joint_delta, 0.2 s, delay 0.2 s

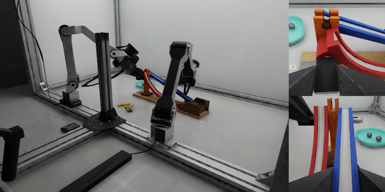R joints 14 127 79 -1 -60 -45, 431 -21 111, 8 92 -38, 100 -9 0, 28. L joints -37 88 47 -5 -23 -22, 358 116 142, 75 -7 -66, -9 -100 0, 26. Camera -594 -693 500, 72 59 -36, 63 -78 0

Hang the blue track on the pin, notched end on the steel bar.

R498511491536488515472 L500500500500500500474
